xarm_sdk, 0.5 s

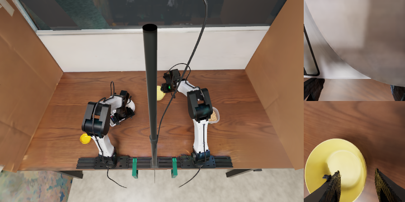R 508 -82 74, 46 38 -80, 32 -91 -25, 44. L 280 200 20, 0 1 -100, 54 -84 -1, 90. Camera -193 4 959, 56 1 -83, 0 -100 -1
right.set_servo_cartesian([507.8, -82.3, 73.6, -162.8, -32.9, 10.0])
right.set_gripper_position(402)
left.set_servo_cartesian([280.0, 200.3, 20.4, -179.4, -0.1, 32.4])
left.set_gripper_position(827)

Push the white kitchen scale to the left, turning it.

right.set_servo_cartesian([507.8, -82.3, 73.7, -162.8, -33.0, 10.0])
left.set_servo_cartesian([319.9, 250.4, 25.7, -179.7, -0.5, 9.4])
left.set_gripper_position(832)
